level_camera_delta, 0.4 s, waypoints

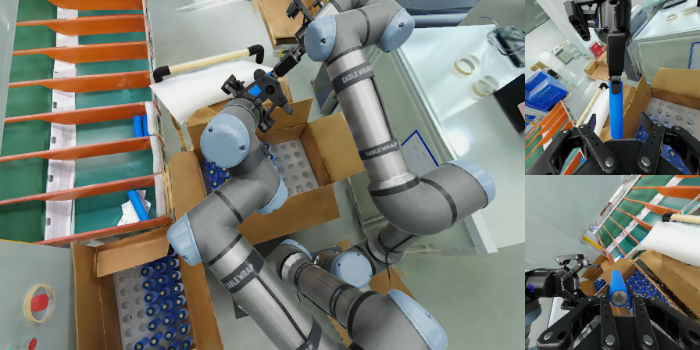R 79 532 475, -67 63 -39, 16 64 75, 35. L 39 538 418, 19 61 77, 73 43 -53, 88. Camera 1083, 11 93 35, 99 -11 0

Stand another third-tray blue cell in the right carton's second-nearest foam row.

R500500500500500500465 L383521561477480485499
